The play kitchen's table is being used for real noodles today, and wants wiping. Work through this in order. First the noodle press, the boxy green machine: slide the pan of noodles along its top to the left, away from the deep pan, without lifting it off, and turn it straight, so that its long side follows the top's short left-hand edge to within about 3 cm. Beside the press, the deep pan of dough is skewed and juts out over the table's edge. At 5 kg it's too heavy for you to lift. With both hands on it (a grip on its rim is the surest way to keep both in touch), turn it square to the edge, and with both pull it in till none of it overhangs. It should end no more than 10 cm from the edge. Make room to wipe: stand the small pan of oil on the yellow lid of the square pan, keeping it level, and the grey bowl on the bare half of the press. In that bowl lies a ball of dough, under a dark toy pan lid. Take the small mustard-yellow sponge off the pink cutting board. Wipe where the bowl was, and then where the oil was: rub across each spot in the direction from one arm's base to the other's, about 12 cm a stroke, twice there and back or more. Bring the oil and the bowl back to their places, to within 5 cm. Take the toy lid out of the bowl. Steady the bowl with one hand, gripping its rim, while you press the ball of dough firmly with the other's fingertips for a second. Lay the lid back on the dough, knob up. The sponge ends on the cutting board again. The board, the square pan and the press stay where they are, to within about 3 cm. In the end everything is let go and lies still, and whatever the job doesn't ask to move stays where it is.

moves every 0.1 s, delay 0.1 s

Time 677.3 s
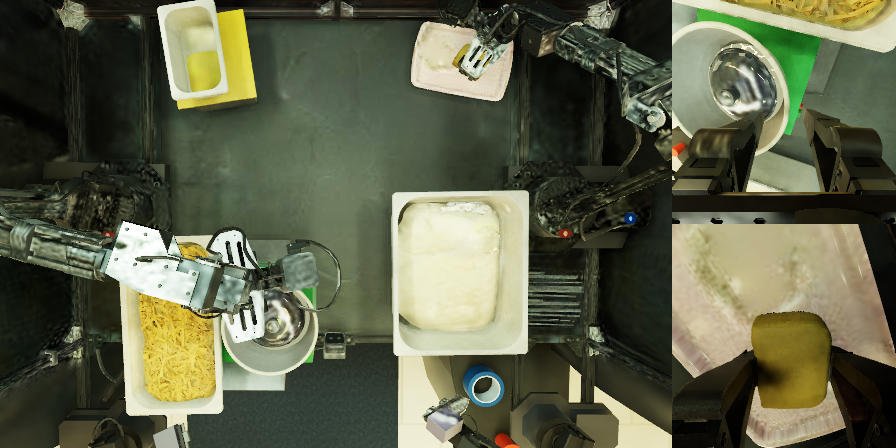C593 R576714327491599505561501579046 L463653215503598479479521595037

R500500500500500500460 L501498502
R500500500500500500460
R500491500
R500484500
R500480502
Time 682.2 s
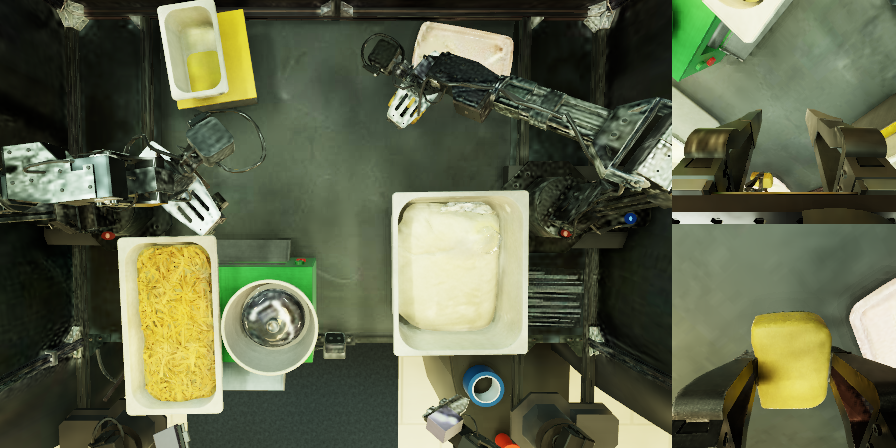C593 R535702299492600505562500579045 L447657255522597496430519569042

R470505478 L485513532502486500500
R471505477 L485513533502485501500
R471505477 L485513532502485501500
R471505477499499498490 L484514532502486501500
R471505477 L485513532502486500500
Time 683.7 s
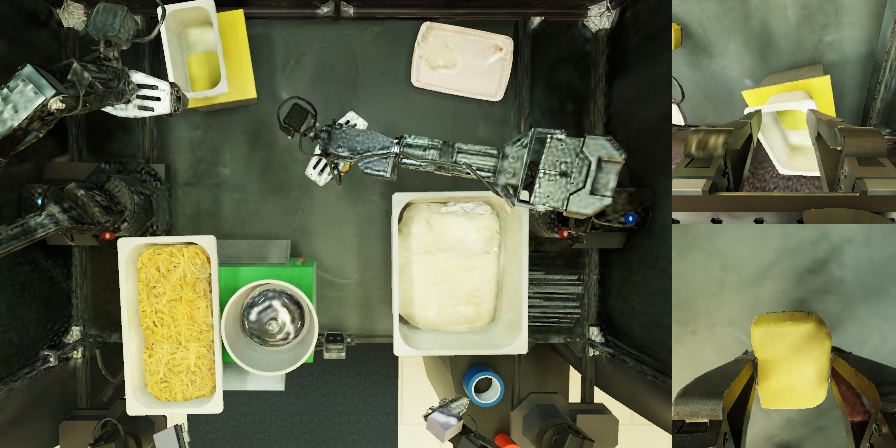C593 R496706273495600504562500579045 L429664298526594522404523515042

R471509477 L485515531500487500500
R481506484 L490513520499491501500
R485509486 L491514518499492501500
R486511488 L492513517499493501500
R486513488 L490512519499491501500
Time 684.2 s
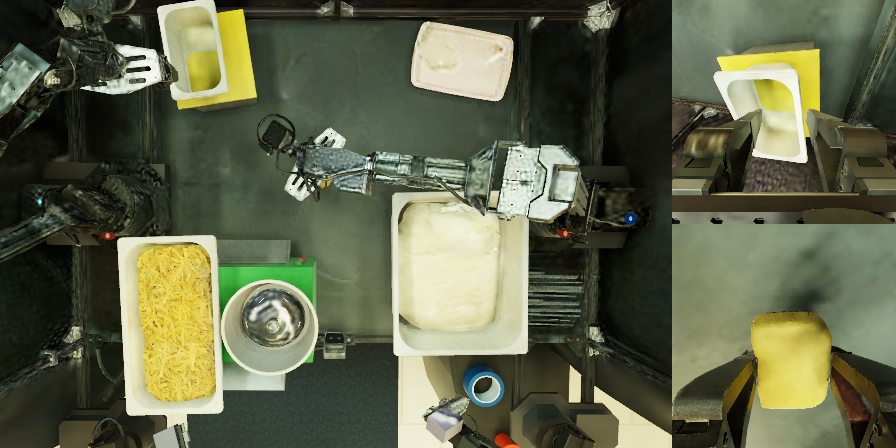C593 R487709267495600504562500578045 L424666308524593528403525502042

R491509490 L492512512498494501500
R495510493 L494511510498495501500
R498510496 L495510510499496501500
R498511497 L496510510499496501500
R499510497 L496509510499496501500
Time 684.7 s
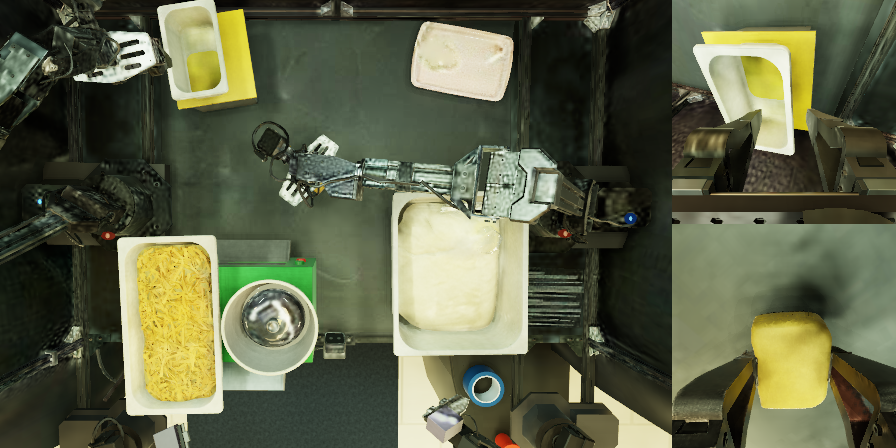C593 R485713265496600504562500579045 L422667312523592531403525495042

R499511497 L495510509498496501500
R500510496 L496509509499496501500
R500511496 L496508509499496500500
R501510496 L497507507499497501500
R501508496 L498507504
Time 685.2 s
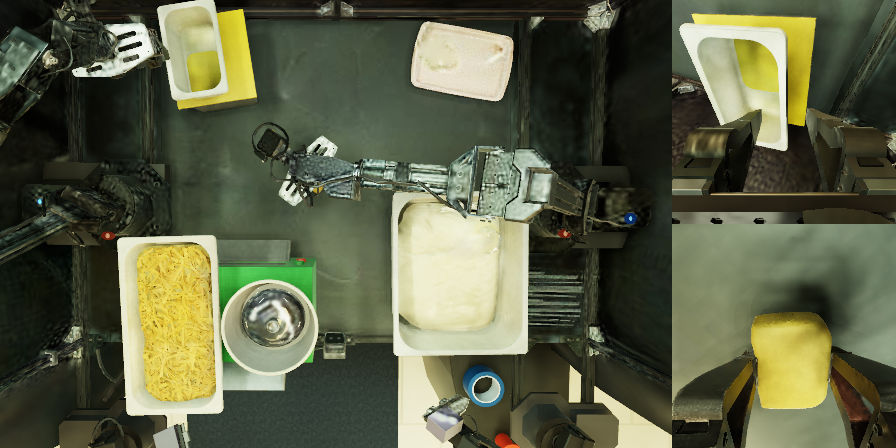C593 R484716265495600504562500579045 L420668316521592532404526490042

R502507496 L500506502
R502507496 L500506502
R502507496 L500506502
R502507496 L500506501
R502507496 L500504501
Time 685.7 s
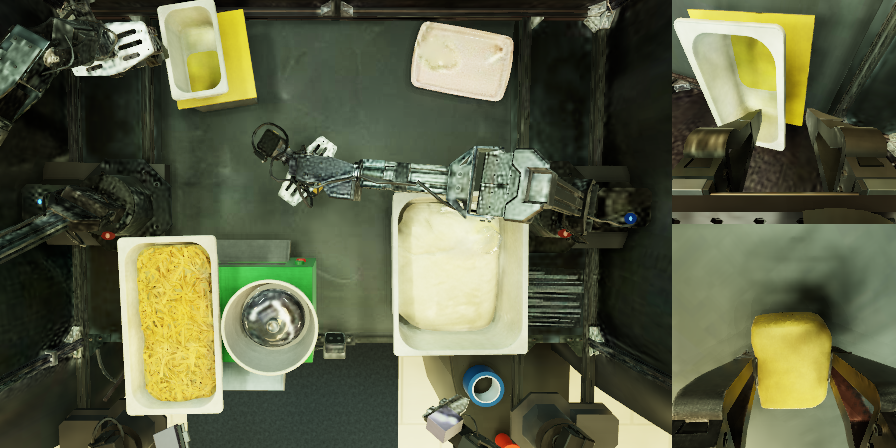C593 R484716265495600504562500579045 L420669316521592532404525489042

R502507496 L500502501
R502507496
R502507496
R502506496
R502507496
R502506496
R517506496
R532506495
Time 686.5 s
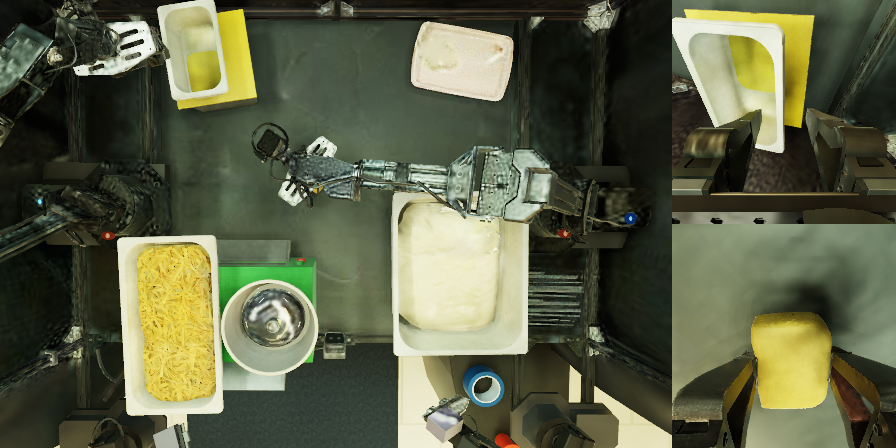C593 R484716265494600505562500579045 L420670317520593531404525488042

R544505495
R551507496500499496490
R552507497500499496490
R552508498500499496490
R553508500499500496490
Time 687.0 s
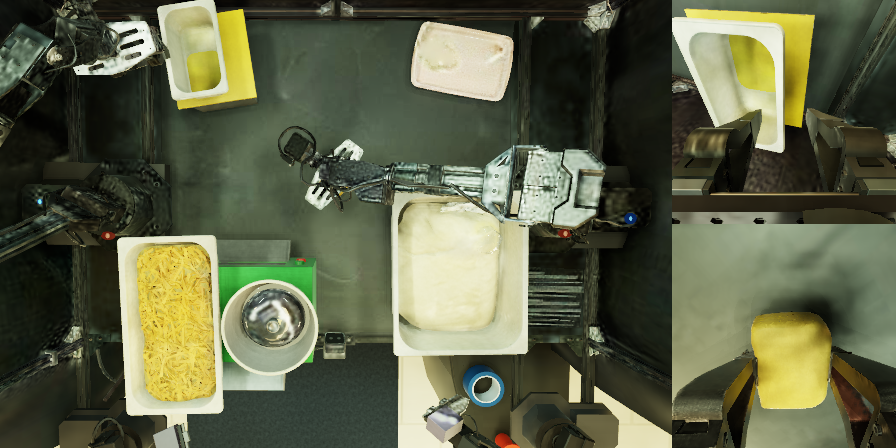C593 R500715263492600505561501579045 L420670317520593532404525488042

R554508502500500496490
R554507502500500496490
R525508502500500496490
R495508503499500496490
R475508503499500496490
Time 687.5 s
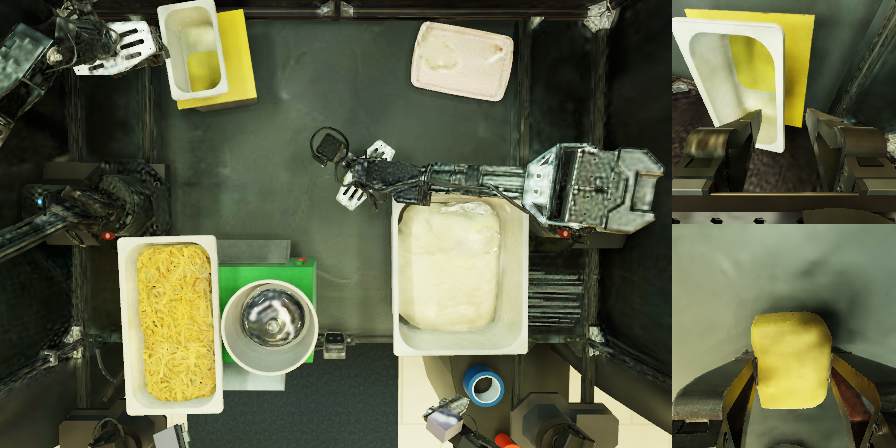C593 R512716263493600505561500579045 L420670317520593532404525488042

R476505503
R473505502
R467506501
R461506500
R472506498
